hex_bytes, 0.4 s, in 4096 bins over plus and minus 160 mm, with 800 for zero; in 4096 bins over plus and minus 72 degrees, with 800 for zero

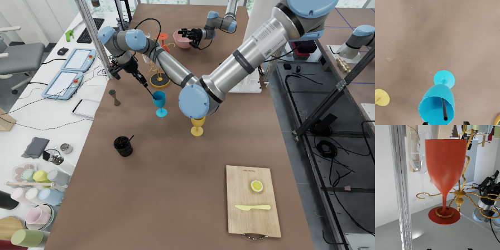R -38 754 1274, -75 -33 -57, 60 1 -80, 46. L -236 744 776, 32 94 5, -60 17 78, 46. Camera 1021, 1 83 56, 100 -1 0

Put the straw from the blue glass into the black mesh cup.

80080080080080080079E8118109157F57FB8048C7
